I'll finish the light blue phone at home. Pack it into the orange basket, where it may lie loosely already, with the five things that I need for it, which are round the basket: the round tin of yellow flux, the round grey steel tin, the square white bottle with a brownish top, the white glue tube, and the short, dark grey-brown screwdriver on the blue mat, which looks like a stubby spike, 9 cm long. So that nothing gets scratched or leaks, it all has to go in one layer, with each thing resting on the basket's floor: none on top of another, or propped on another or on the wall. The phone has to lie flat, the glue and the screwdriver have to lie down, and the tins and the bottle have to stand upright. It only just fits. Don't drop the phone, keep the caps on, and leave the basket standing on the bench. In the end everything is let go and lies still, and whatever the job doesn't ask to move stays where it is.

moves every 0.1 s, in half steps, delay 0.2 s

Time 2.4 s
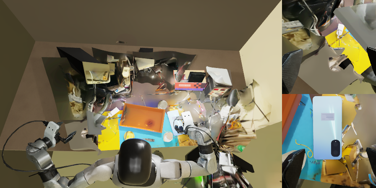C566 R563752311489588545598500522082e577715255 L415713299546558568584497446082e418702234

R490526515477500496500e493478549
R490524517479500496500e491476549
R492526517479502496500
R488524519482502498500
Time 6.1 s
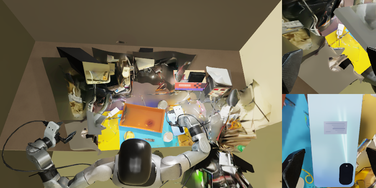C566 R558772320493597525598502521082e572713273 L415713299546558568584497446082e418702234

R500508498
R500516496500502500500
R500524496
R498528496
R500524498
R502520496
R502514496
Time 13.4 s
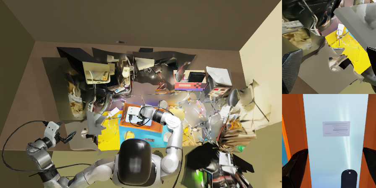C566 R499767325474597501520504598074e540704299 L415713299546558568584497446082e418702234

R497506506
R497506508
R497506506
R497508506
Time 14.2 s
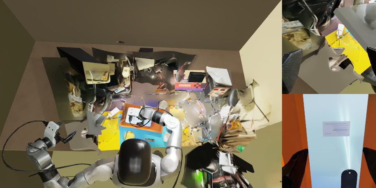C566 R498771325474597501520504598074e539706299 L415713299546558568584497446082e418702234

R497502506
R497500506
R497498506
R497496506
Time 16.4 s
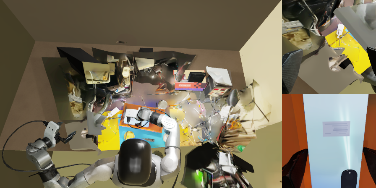C566 R495774325474597503519502598074e536709299 L415713299546558568584497446082e418702234

R502504496498500500514
R502504496498500500506
R502504496
R504506496
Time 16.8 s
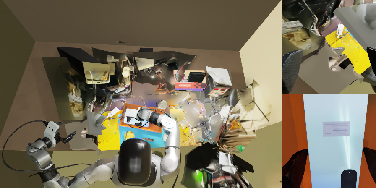C566 R495775325474596504519501598077e536709299 L415713299546558568584497446082e418702234

R504504498
R502504498
R502486498
R502472500
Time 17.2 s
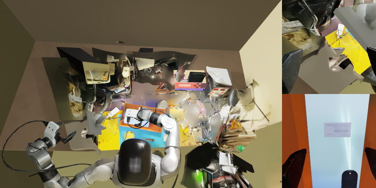C566 R495775325474596503519502598079e536709298 L415713299546558568584497446082e418702234

R500468498
R494472497
R499484508503500508460
R502490520510500515460
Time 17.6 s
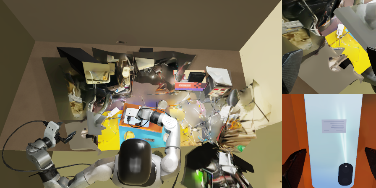C566 R496772325475597504519501598079e537707299 L415713299546558568584497446082e418702234

R499494528514498519460
R496496523511498513464
R497494526511498507476
R501494530510500503490
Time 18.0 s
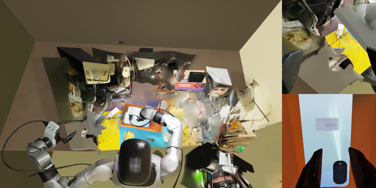C566 R497771328469595508520498598027e541707298 L415713299546558568584497446082e418702234

R508496535510500501500
R507498525508500499500
R503500526508498499500
R501502528512498499500
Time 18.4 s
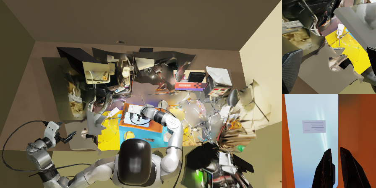C566 R498770333468594514520493598010e541708298 L415713299546558568584497446082e418702234

R503502532512500499500
R503508524508500499500
R504518516
R503522508
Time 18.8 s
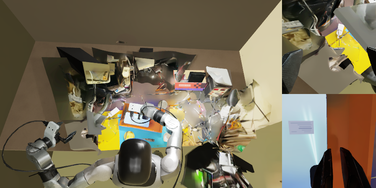C566 R498771337468593518519487597010e539708298 L415713299546558568584497446082e418702234

R500520502
R500512500
R500506500
R498500496500498500521
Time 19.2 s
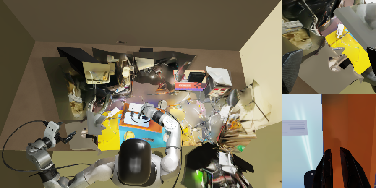C566 R498775338468593519519487597010e538710298 L415713299546558568584497446082e418702234

R497500490500498500521
R497500488500500500529
R496500484498500500519
R497502488498502500512
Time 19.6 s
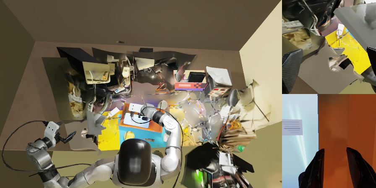C566 R498775338469593520519485597031e538711298 L415713299546558568584497446082e418702234

R501502490498502500505
R501502490
R501504490
R501504490
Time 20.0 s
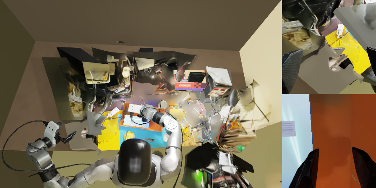C566 R498774337469593522519483597043e539710298 L415713299546558568584497446082e418702234

R501504490
R501502492494500501490
R501500494494500501490
R500492498498500500494
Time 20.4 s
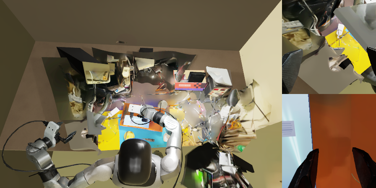C566 R498774337469592522519483597044e539710298 L415713299546558568584497446082e418702234

R500482504
R500460504
R494438505e514476503
R492420505e515466504
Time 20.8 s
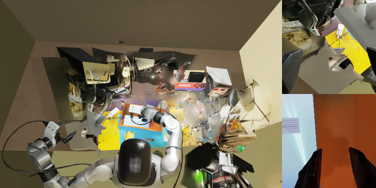C566 R499774335470593518520487597035e540709298 L415713299546558568584497446082e418702234

R492414505
R495436511506498501500
R492468505
R492488505
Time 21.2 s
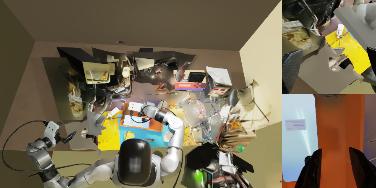C566 R499762335470594518520487597035e542705298 L415713299546558568584497446082e418702234

R495488509506500501500
R495488511506500501500
R495488511506500501500
R497490510
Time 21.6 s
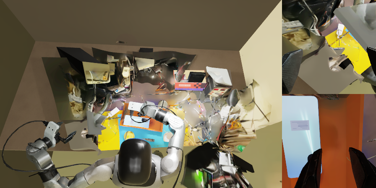C566 R499761334469594517519488598035e543703299 L415713299546558568584497446082e418702234

R497492508
R499496506
R498498504
hold
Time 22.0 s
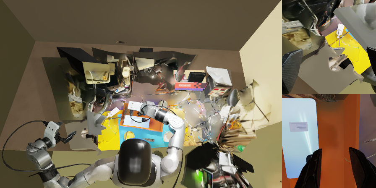C566 R498760335469593519519487597035e543703299 L415713299546558568584497446082e418702234

hold
hold
R505500489
R510500477498500498500
R513502466
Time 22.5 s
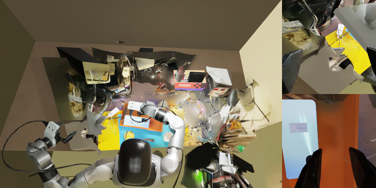C566 R498759335468593519519487597035e543703299 L415713299546558568584497446082e418702234

R510506465494500499500
R513506466494500499500
R512504465494500499500
R514504462492500499500
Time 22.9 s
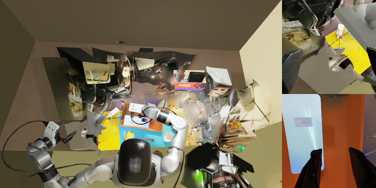C566 R500759332470593519519486597035e546703298 L415713299546558568584497446082e418702234

R514504460492500499500
R514504462494500499500
R511506467
R511504467494500501500
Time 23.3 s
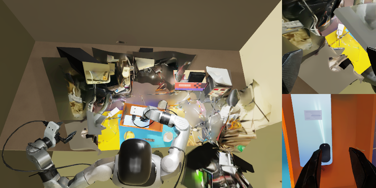C566 R502759327470594517519488598035e549703297 L415713299546558568584497446082e418702234

R510504465494500501500
R512504463492500499500
R512504461492500499500
R514504460494500499500
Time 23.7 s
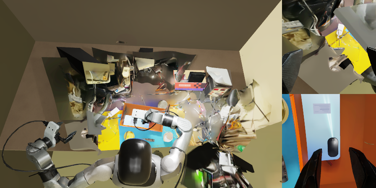C566 R504759322470594515519490598035e552703295 L415713299546558568584497446082e418702234

R516504460494500499500
R514504460494498499500
R514504460494498499500
R514506460492500499500
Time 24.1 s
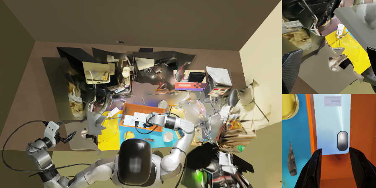C566 R507759316471595514519492598035e555704294 L415713299546558568584497446082e418702234

R514504458492500499500
R514504458492500499500
R516504458494500499500
R516504458494498499500
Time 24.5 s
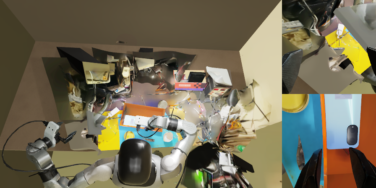C566 R509759311472595511519494598035e558705292 L415713299546558568584497446082e418702234

R516504458492498499500
R514506458492498499500e515490490
R514510458492500497500e513490491
R513512456492500497500
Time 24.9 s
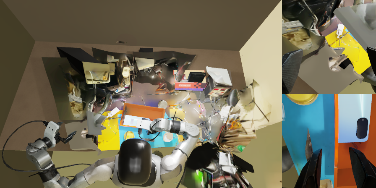C566 R511759306472595510519495598035e560705290 L415713299546558568584497446082e418702234

R513514450490498499500
R515512454490500499500
R513510456490498499500
R512510459492498499500
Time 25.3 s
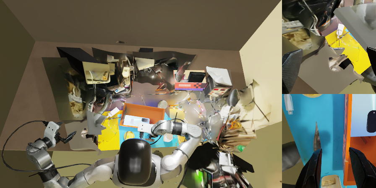C566 R514760301473596508519497598035e562704288 L415713299546558568584497446082e418702234

R511508467494500499500
R505516473492500499500e506496495
R504520481494500501500e504500498
R506526481494500499500
